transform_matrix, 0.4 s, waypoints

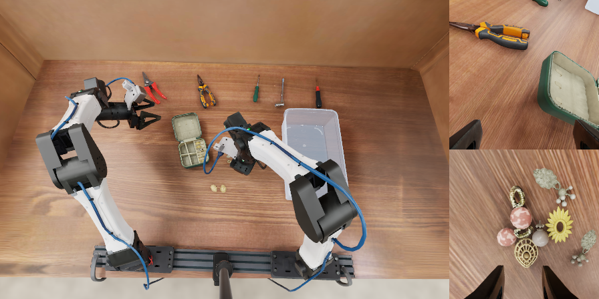R 304 -58 39, 3 4 -100, 89 -45 1, 29. L 471 255 95, 33 -81 -48, -86 -47 20, 68. Camera 31 -4 857, 37 1 -93, 3 -100 0
right matrix: 0.452 0.891 0.033 0.304 0.891 -0.453 0.037 -0.058 0.048 0.012 -0.999 0.039; gripper: 0.029
left matrix: 0.385 -0.863 0.328 0.471 -0.354 -0.466 -0.811 0.255 0.852 0.196 -0.485 0.095; gripper: 0.068

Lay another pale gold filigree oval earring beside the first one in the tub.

right matrix: 0.444 0.896 0.003 0.307 0.896 -0.444 0.007 -0.059 0.008 0.000 -1.000 0.013; gripper: 0.028
left matrix: 0.384 -0.864 0.327 0.471 -0.355 -0.465 -0.811 0.255 0.853 0.195 -0.485 0.095; gripper: 0.069
